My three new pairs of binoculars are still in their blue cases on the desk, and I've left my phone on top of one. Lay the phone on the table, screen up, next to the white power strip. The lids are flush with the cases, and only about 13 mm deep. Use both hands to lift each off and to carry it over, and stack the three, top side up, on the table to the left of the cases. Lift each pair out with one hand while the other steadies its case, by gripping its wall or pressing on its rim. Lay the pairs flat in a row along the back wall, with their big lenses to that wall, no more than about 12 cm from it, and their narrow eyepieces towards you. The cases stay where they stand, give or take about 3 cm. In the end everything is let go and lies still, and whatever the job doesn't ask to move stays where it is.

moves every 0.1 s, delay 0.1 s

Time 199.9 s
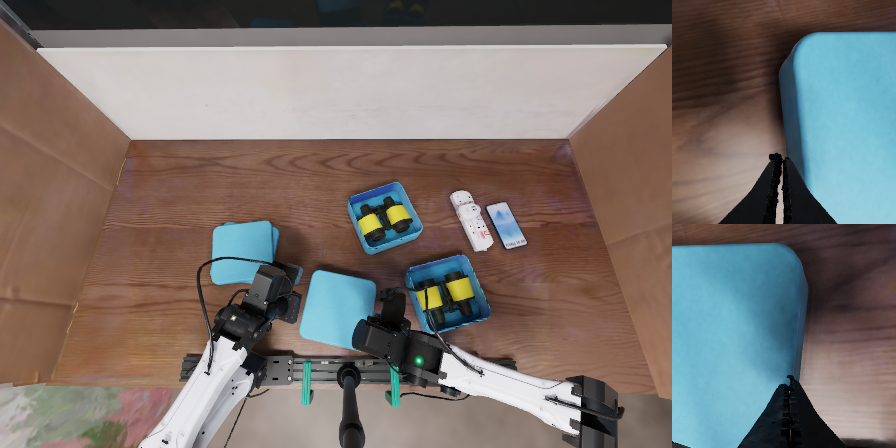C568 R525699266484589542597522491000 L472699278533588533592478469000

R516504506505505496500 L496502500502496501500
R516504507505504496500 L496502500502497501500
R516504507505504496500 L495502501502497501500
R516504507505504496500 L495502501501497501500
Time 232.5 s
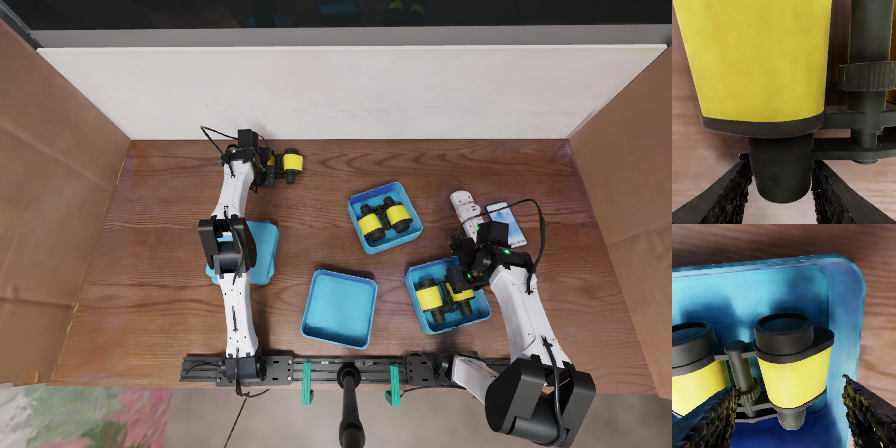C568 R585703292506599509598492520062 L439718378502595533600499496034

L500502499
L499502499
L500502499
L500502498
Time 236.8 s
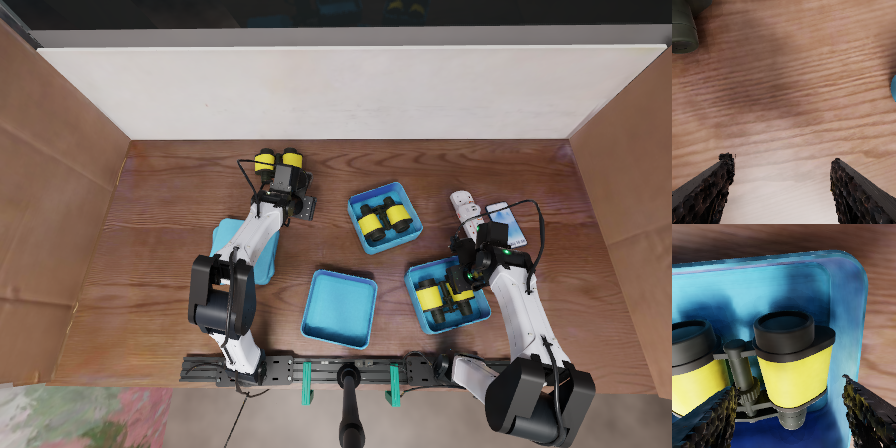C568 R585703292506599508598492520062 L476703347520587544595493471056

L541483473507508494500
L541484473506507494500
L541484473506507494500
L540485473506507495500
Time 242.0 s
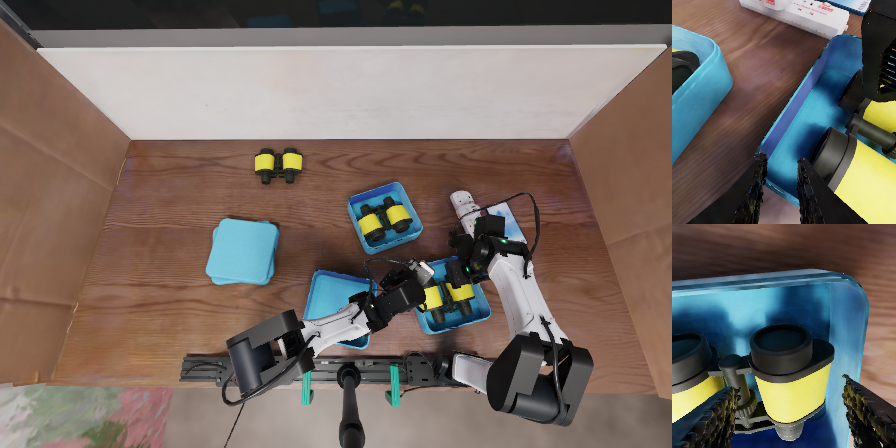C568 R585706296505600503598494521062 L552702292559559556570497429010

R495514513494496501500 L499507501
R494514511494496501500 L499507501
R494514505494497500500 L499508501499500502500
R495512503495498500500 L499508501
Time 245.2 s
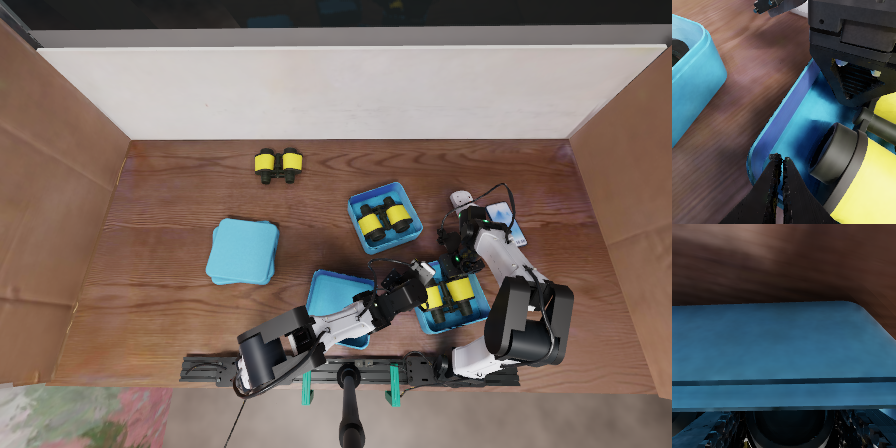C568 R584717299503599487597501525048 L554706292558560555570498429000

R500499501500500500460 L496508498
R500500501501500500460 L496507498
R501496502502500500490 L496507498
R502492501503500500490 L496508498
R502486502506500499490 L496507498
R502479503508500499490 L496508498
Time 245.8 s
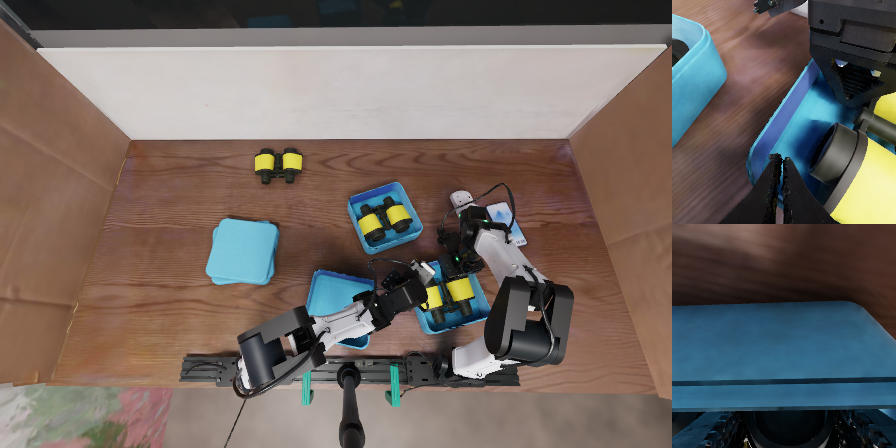C568 R584717299503599487597501525048 L554706292558560555570498429000

R502469503508500499490 L496508499
R502464504506500499490 L496507499
R502459504505500500490 L496507499
R504454513507500499490 L496508498
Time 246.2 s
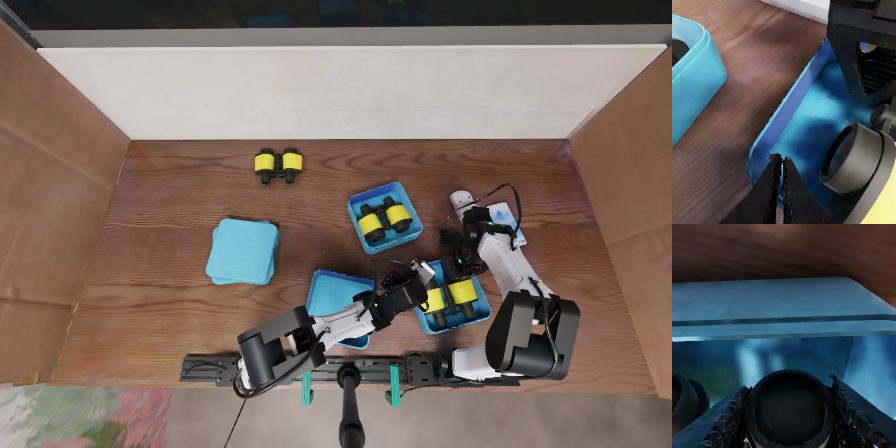C568 R583712297503599488597500525048 L554706292558560555570498429000

R504452515509500499490 L496508498
R503455514509500499490 L496507498
R503464511508500499490 L496508499
R503471511507500499490 L496508499
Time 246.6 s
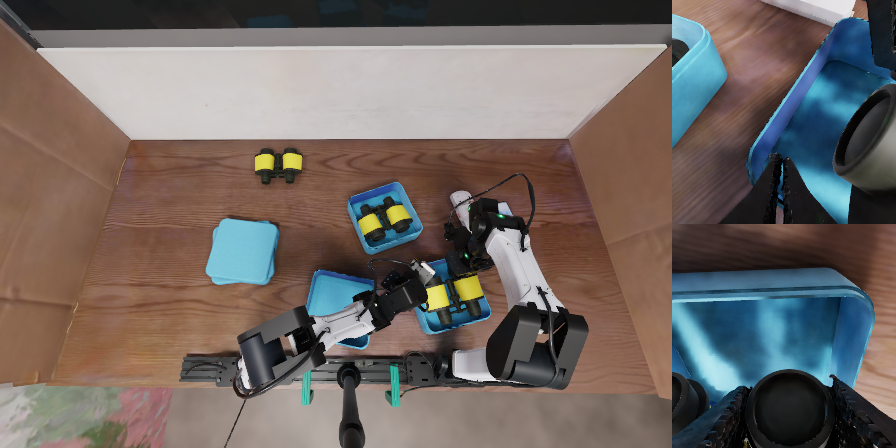C568 R583701298503599489597500525048 L554706292558560555570498429000

R503476510506500499490 L499498500500500500500
R503478509506500499490 L501490501501500498500
R503480509507500499490 L502489501
R503482509506500499490 L500484499
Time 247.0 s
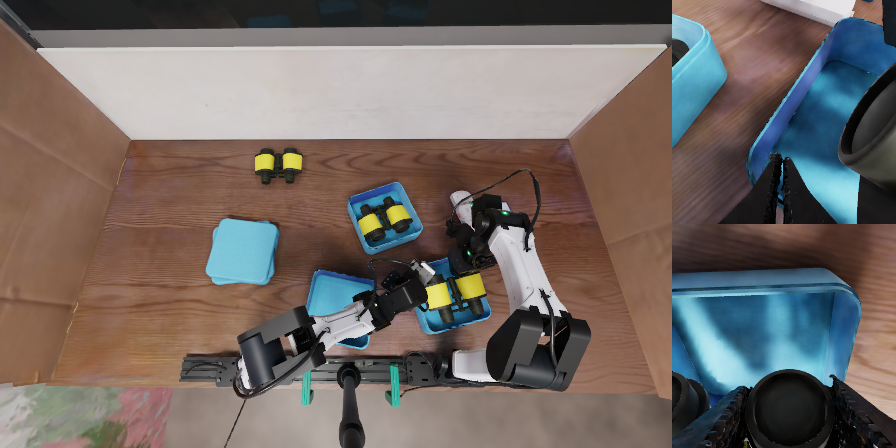C568 R584698298503599489597500525048 L554706292558560555570498429000

R503481508506500499490 L499479498
R503482508506500499490 L497475497
R502483508506500500490 L499472498501500496500
R502483508506500500490 L500470498502500495500
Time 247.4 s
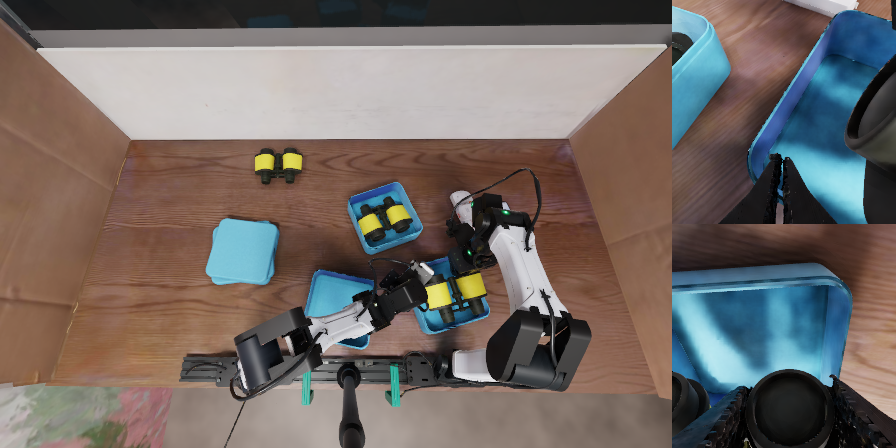C568 R584698298503599489597499525048 L552706292555563555570500429000

R502482508507500500490 L502467498502500494500
R503485507506500499490 L503465498503500493500
R502490504504499499490 L504463499503500492500
R501494502 L506461499503500492500
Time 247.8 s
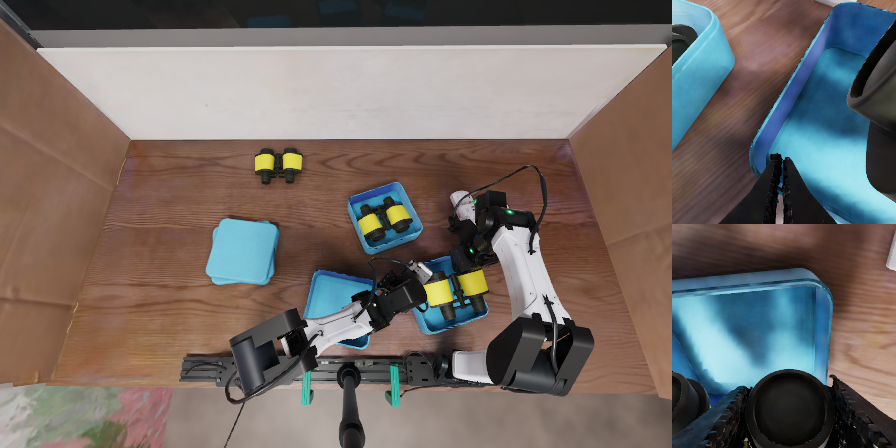C568 R584694300504600493597498525048 L550706291553566554570501429000

R501495502 L507462499503500491500
R501495502 L509462500504500490500
R501495502 L510463501504500490500
R501495502 L510463501504500490500
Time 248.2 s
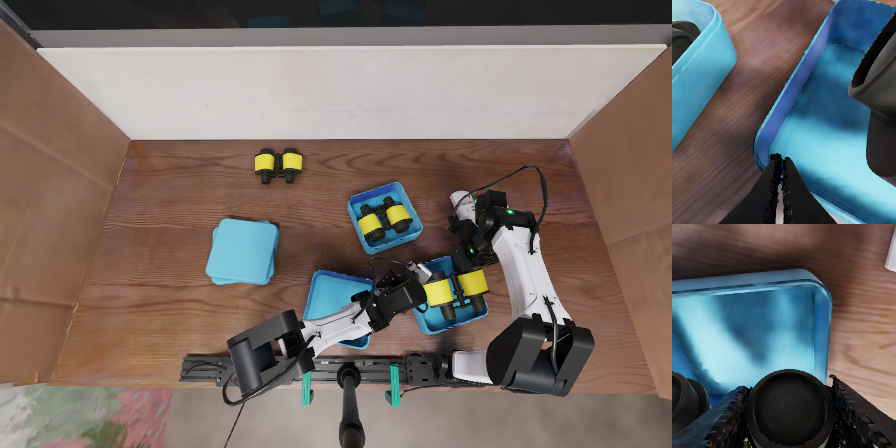C568 R584694300504600494597497525048 L549705290552567554570502429000

R501497501 L510463501504500490500
L510463501504500490500
L509467501503500491500
L507477502502500493500
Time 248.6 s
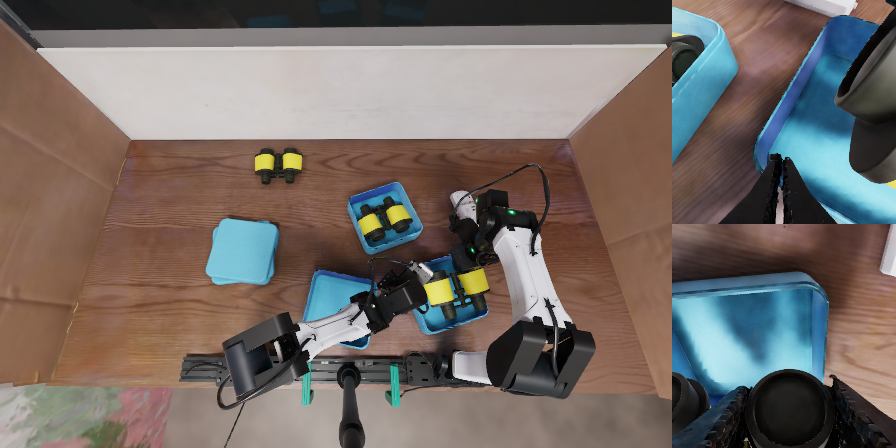C568 R584693300505600495597497526048 L550701290554564555570501429000

L506487502501500496500
L504493501
L503495501
L502497500
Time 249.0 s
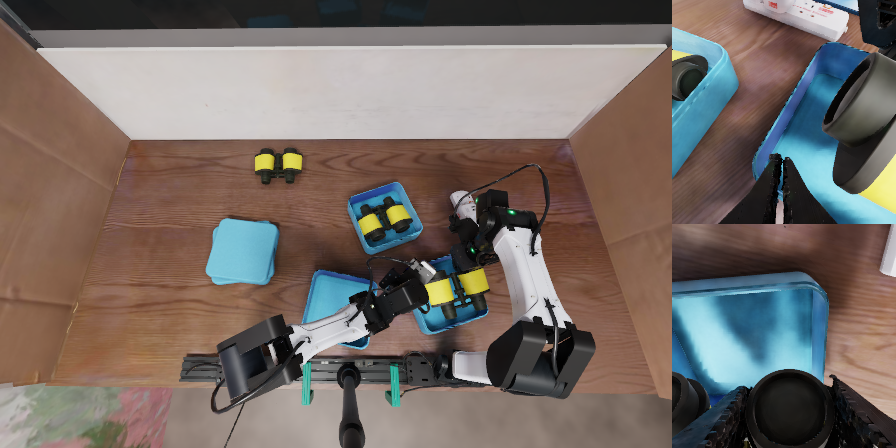C568 R584693300505600495596497526048 L551697291557561556570499429000

L502498500
hold
hold
hold
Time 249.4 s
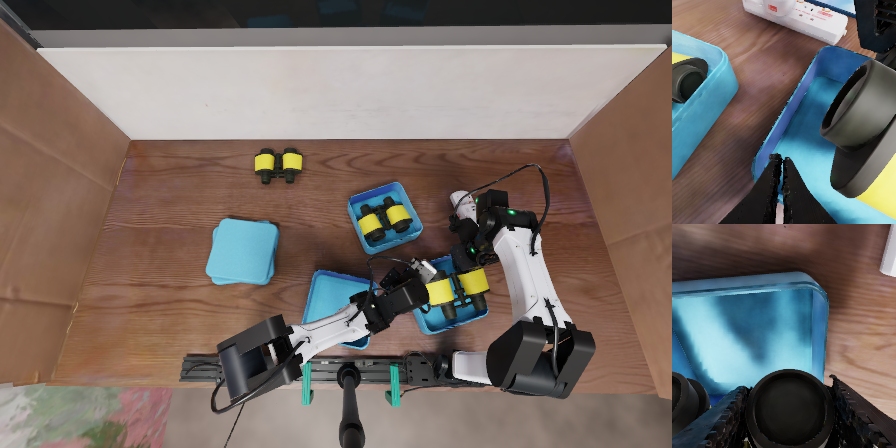C568 R584693300505600495596497526048 L551696291557560556570499429000

L486496500499500501540
L472493501497499502540
R489500505499509501490 L459492500496499504540
R478500510499517502490 L451500501494499506519
R470500515499524502490 L448509501493499508509
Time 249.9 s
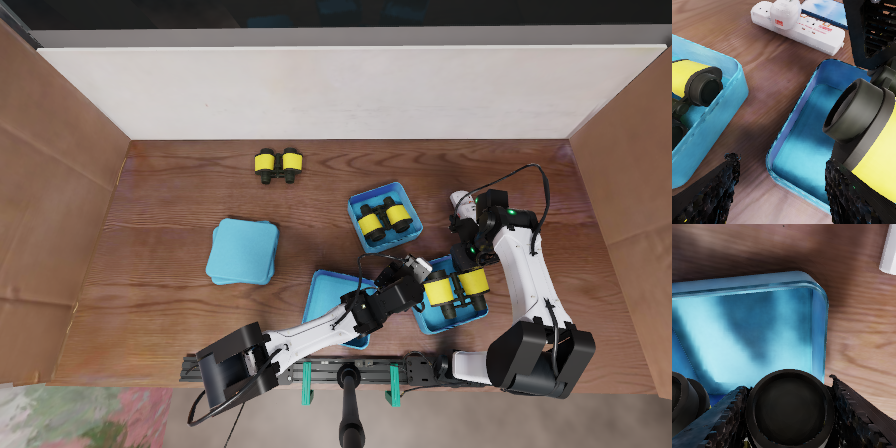C568 R583692301505600495597496523048 L545688291558559556571497430053

R466504517498528503490 L449511499493500509500
R464506516497531504490 L450511498493500509500
R463506516497532505490 L451509498493501509500
R462505516497532505490 L452510498493501508500
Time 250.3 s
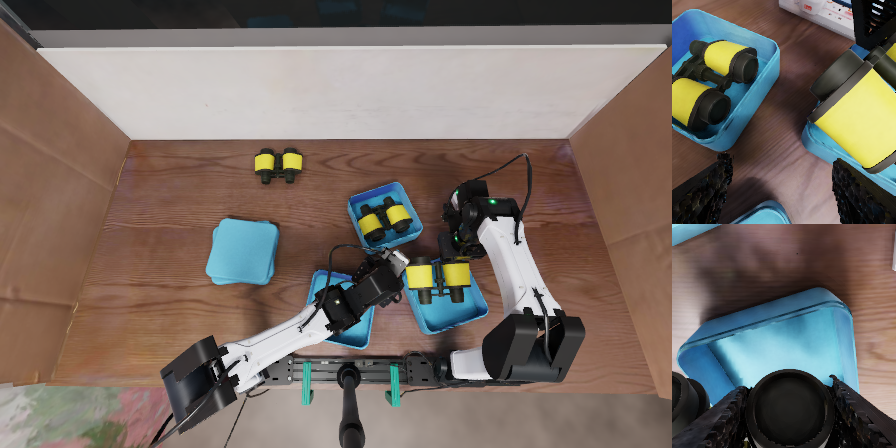C568 R575691306504600495600496501048 L531684292553565554574496432058

R462505516497532505490 L452510497493501508500
R462506515496533504490 L453511497493501509500
R463506514496532504490 L455511497493501509500
R472506510496525504490 L468514496494502507500
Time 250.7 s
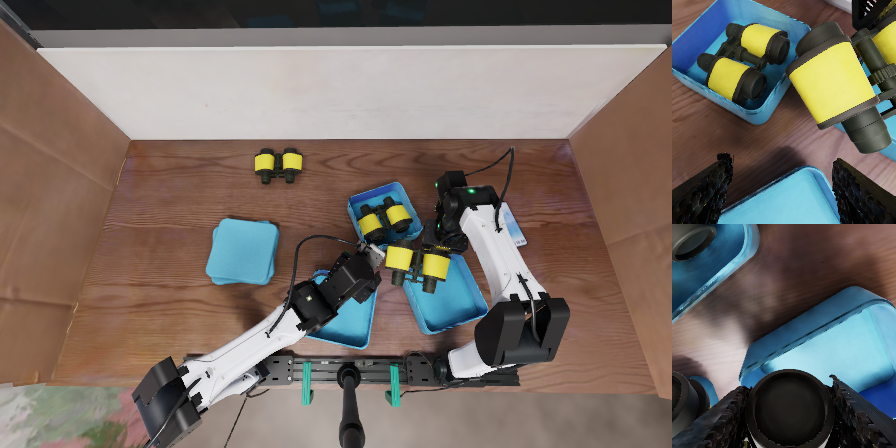C568 R565691311500600495596498474048 L516681294548570553576497435058

R473506510496523504490 L475517501493502507500
R474506509495521504490 L477522504491502509500
R474506509496519504490 L479521507491502509500
R476506507496517504490 L492517509493502507500
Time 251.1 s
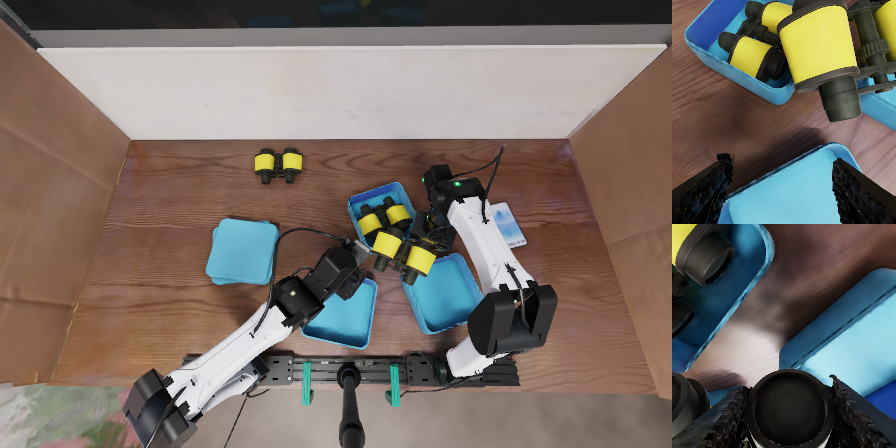C568 R559691314498600494589499454048 L507681295543575550577498436058

R479506506496515504490 L500515510494503505500
R481506506496513503490 L502517509494502505500
R484507504496510503490 L500516506495502505500
R485507504496508503490 L501516505495501504500
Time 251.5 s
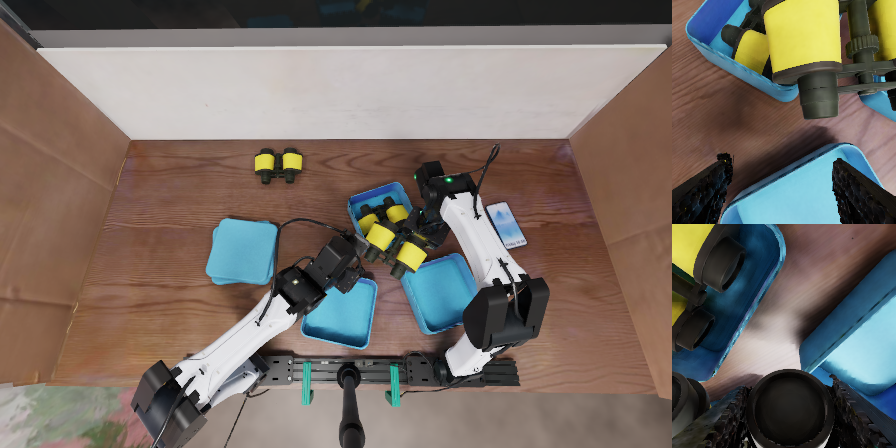C568 R555691315497600494582499443048 L508683298541578547576499435058

R485506504496508503490 L501516505495501504500
R485506504497507503490 L501516505495501504500
R484506503497507503490 L500516505495501504500
R484506503497507503490 L500516506495501504500
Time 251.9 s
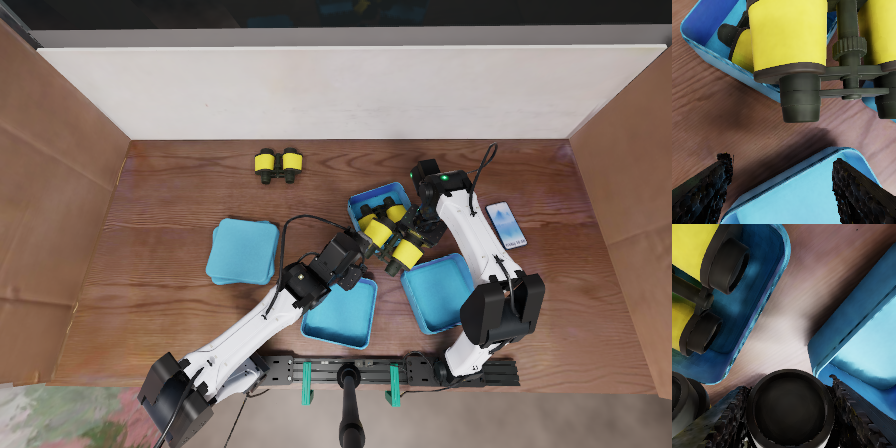C568 R554691316496600493579499438048 L509684300540579546576499435058

R486507503497506503490 L499515504496501504500
R489507502497504503490 L498514502496501504500
R491507501497503503490 L497513501496501503500
R491507501497502503490 L497513501496500503500
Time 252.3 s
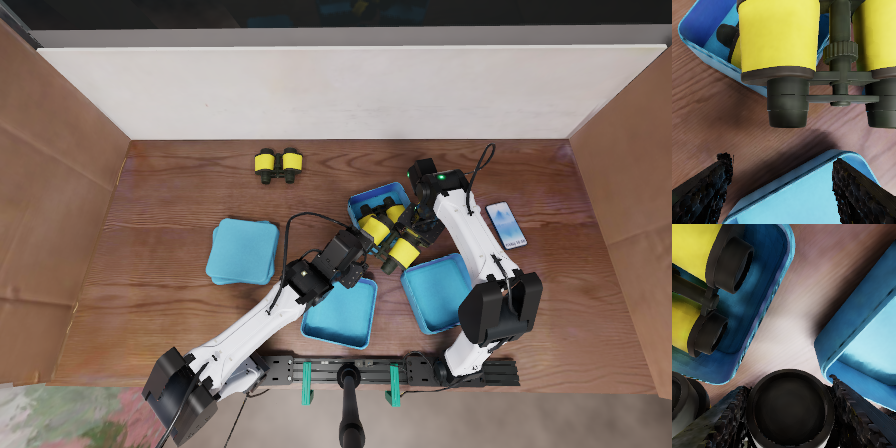C568 R552691317496600493576499435048 L510684301540580546576499435058

R491507501497501503490 L497514501496500503500
R491507501497501503490 L497514501496501503500
R493505501497501503490 L497511500497501503500
R495502501 L498506500
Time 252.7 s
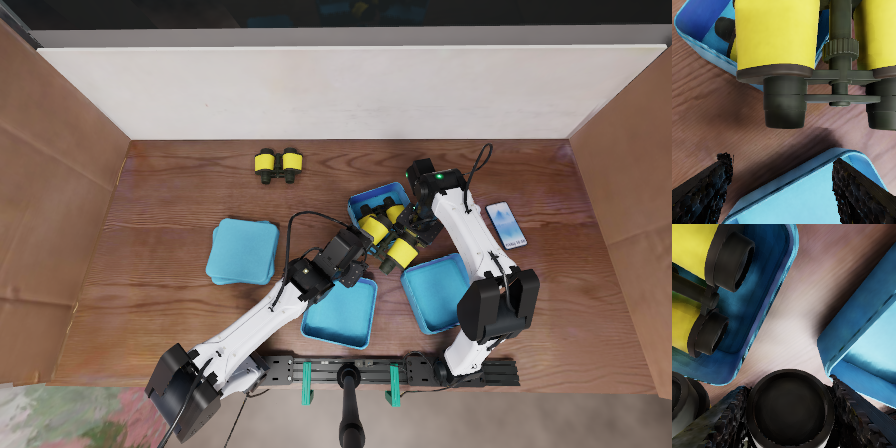C568 R551692317494599491576499435048 L509687301538581544576499435058

R497500500 L499503500
hold
hold
hold
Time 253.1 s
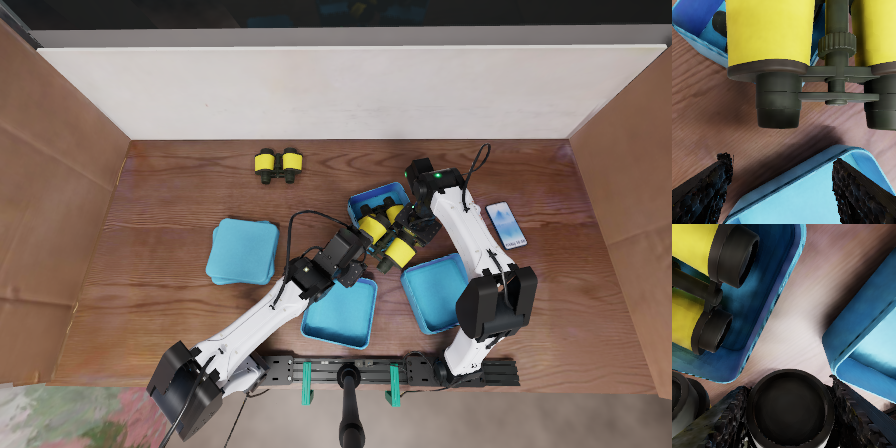C568 R550692317492599491575500434048 L509687301538582543576499434058

hold
L503506506
L505510511499500499500
L506510513
L508506512500501499500
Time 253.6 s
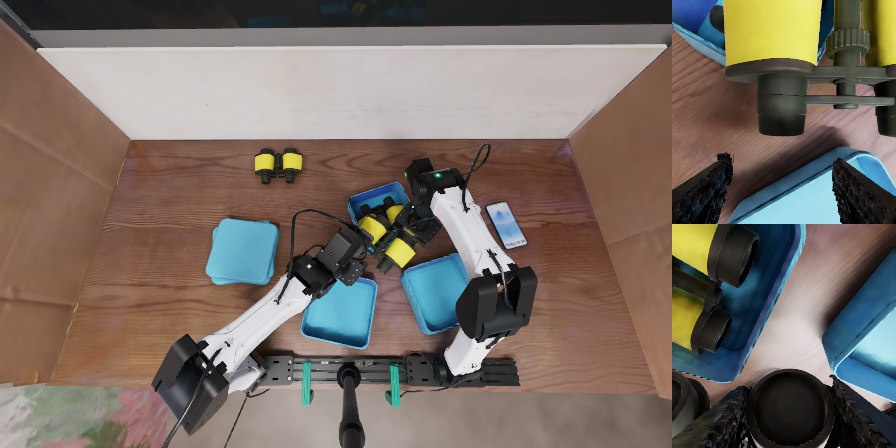C568 R550692317492599490575499434048 L509691303537583541576499435058

L510502510500501499500
L510500509500501500500
L509500508
L508500508500500500500
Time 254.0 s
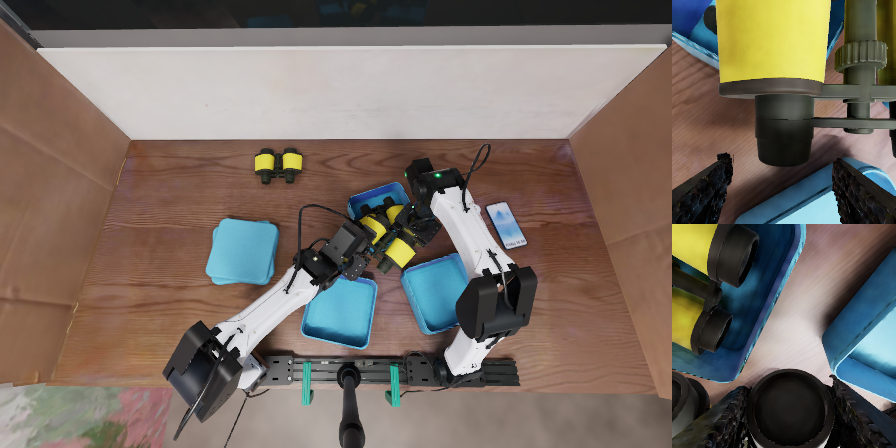C568 R550692317492599490575499434048 L512693306537584540575498434058

L507501507499500500500
L505500505
L503501503
L503501503499500501500
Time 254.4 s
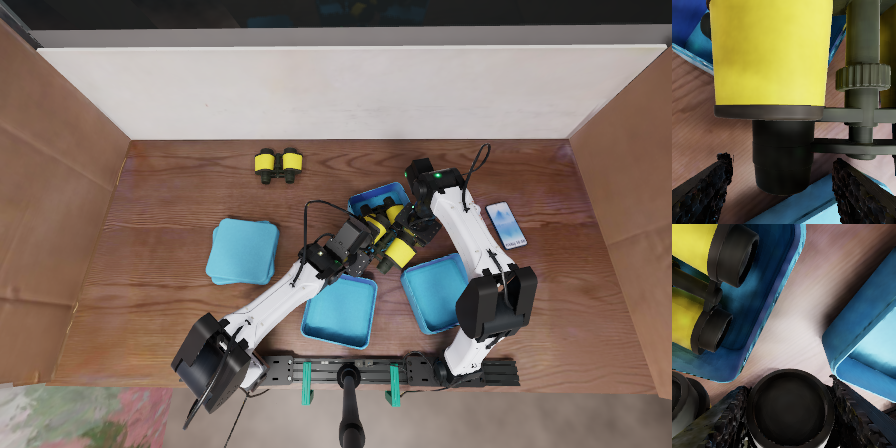C568 R550692317492599490575499434048 L514693308537584539575498434058

L503500503
L503499502
L501499501
L501499501
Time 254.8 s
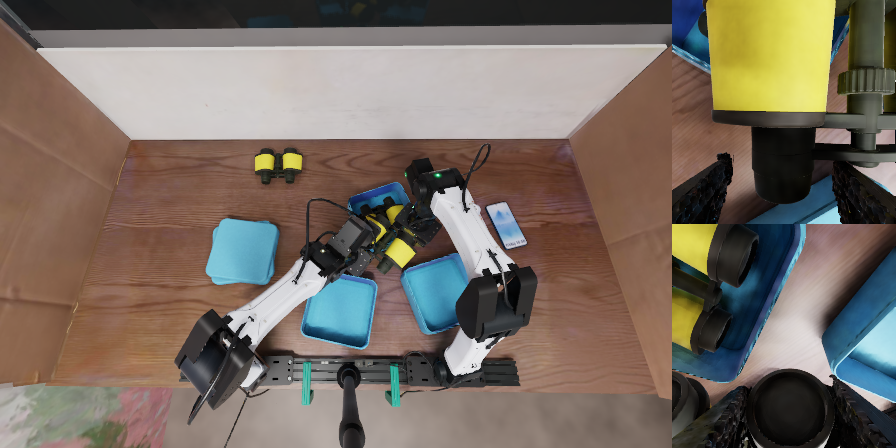C568 R550692317492599490575499434048 L514694308536585538575498434058

L501499501
L501499501
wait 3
L501499501501500499460
L501499500501500499460
L500499500500500500464
L500499500500500500468
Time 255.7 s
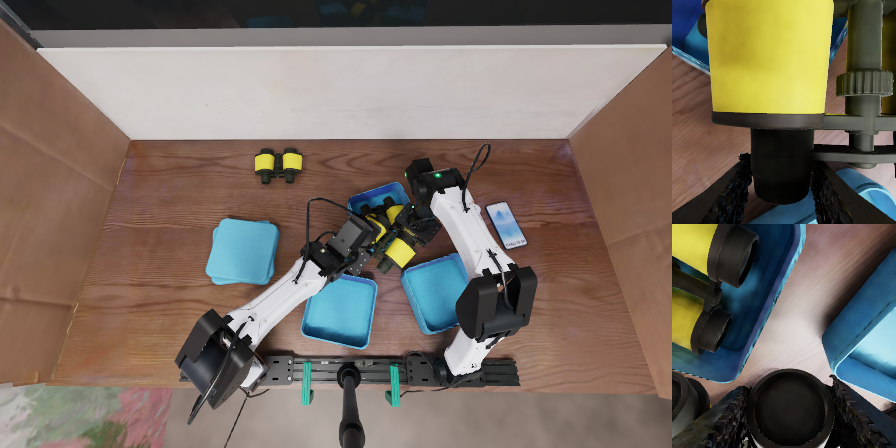C568 R550692317492599490575499434048 L514694308536585538575498434034

L500499500501500500468
L500499500501500500468
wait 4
R500500500500500500517
R500500500500500500517
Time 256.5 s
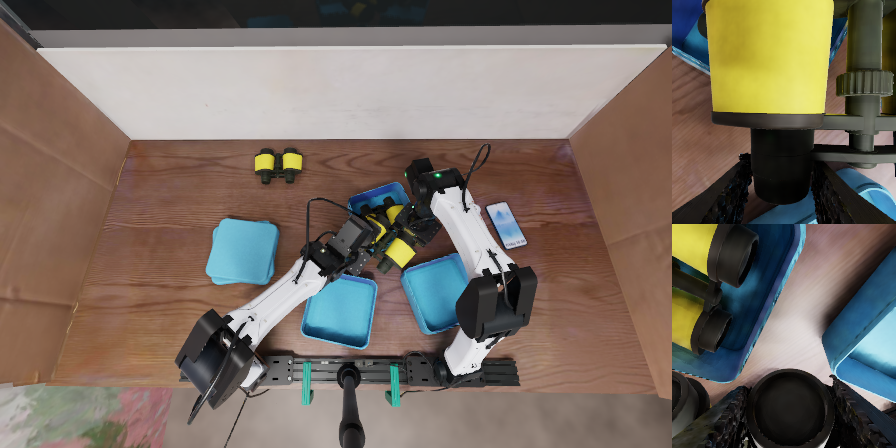C568 R550692317492599490575499434048 L514694308536585538575498434034

R500500500500500500515
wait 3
R504499504
R507498508
R515497514502500498500
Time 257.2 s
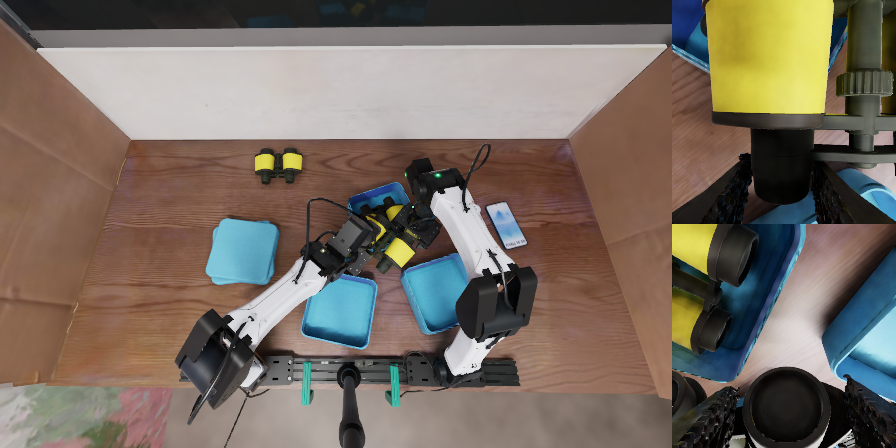C568 R550692317492599490575500434063 L514694309536585539575499434034

R520498520504499496500
R530499522504500494500
R535498522505500493500
R536499516504499493500 L494501512499496500490
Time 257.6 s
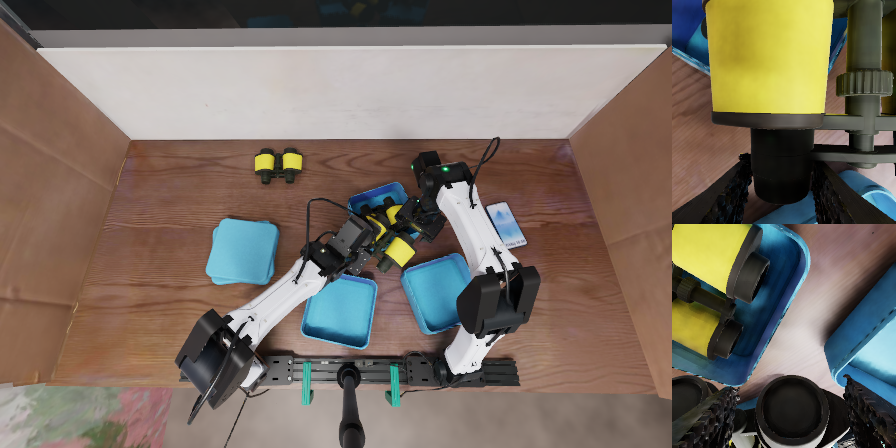C568 R553689322492600495575502434063 L514694309536585539575499434034

R534500511503499493500 L489501526499491500490
R528502506502499494500 L486501538499488500490
R523502504502499494500 L486499547499486500490
R515504503503494496500 L488495549501485499490
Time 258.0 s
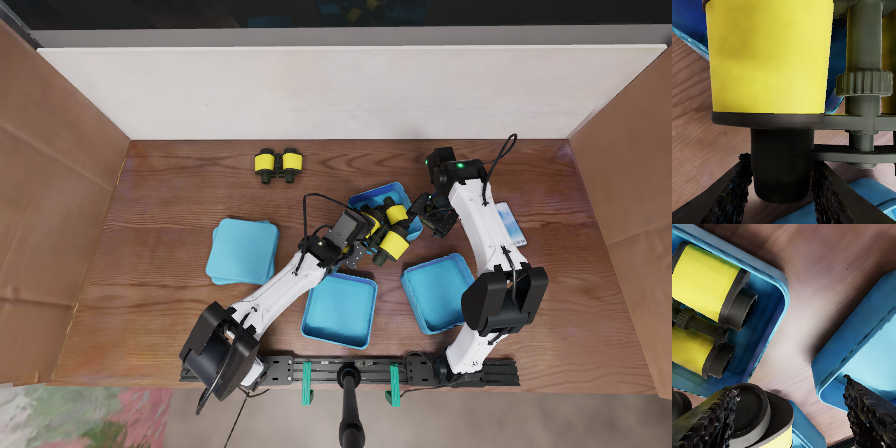C568 R561689324495600497575501434063 L510696315532586540580498439034

R510506504504489497500 L488492549502485498490
R506508502505486497500 L487493549502484499490
R505507501505484497500 L485494550502484499490
R503506501506483497500 L484495550502484499490
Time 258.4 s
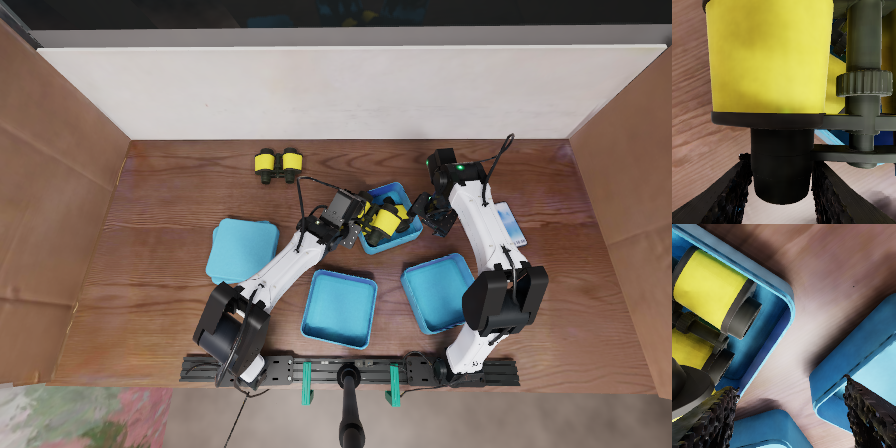C568 R561691326496600500581504442063 L507696328527586543587498451034

R503505502506482497500 L483496549502483499490
R501505501506482497500 L483495549503483499490
R500505501506481497500 L483495549503483499490
R499505500506481497500 L483495549504483499490
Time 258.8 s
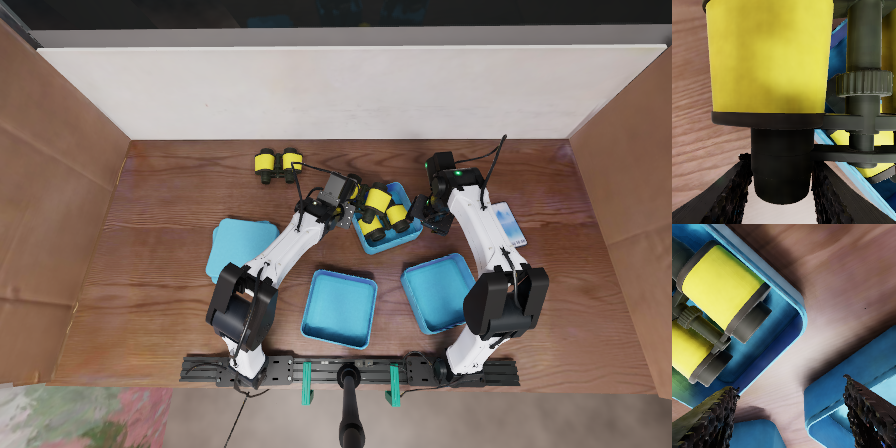C568 R560694328495600506589507456063 L502697342521585548593497464034

R499505500506481497500 L482496550504483499490
R498505500506481497500 L481496549504483499490
R498505501506482496500 L480496549504483499490
R497505501507482496500 L479496549504483499490
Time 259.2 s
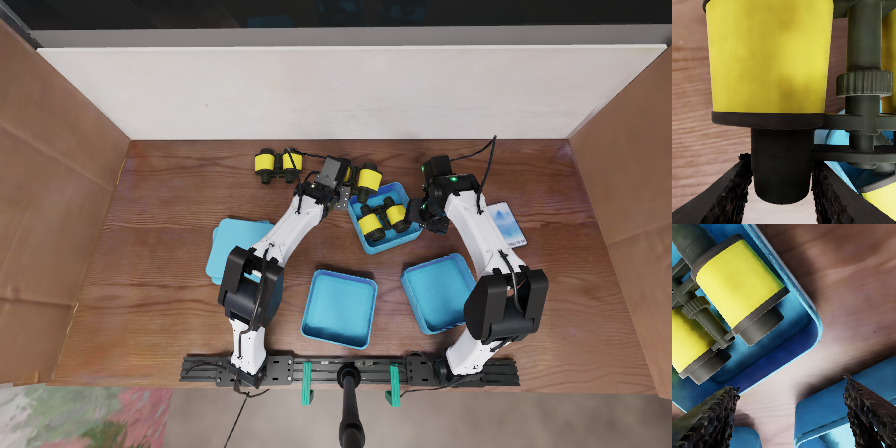C568 R558696330494599511596509473063 L498698355515584552597497478034

R497505501507482496500 L479495549505483499490
R498505500506482496500 L479501548505483499490
R499505501506482495500 L479506546504484499490
R499506501506482495500 L482519534500487501490
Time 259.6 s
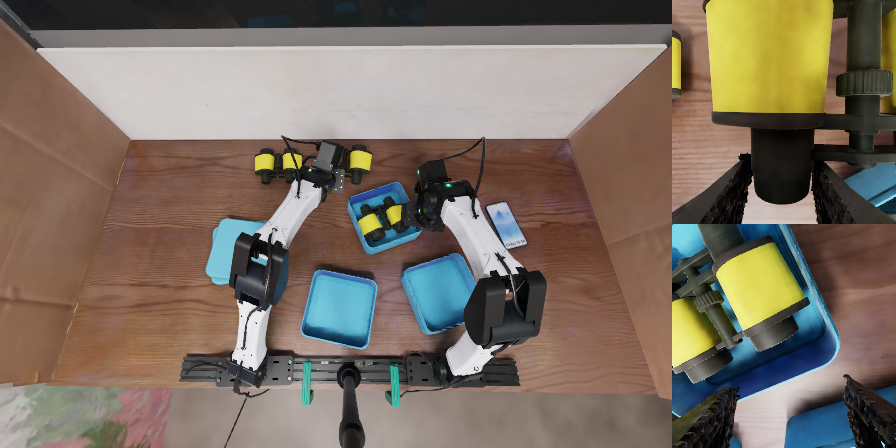C568 R556698331493598517599509491063 L494699369509582556600495491034

R499505500506482495500 L486528523498490502490
R501503499505487496500 L490522514499493502490
R501502499505488496500 L493519510499495502490
R500502500505488496500 L494514510500495502490
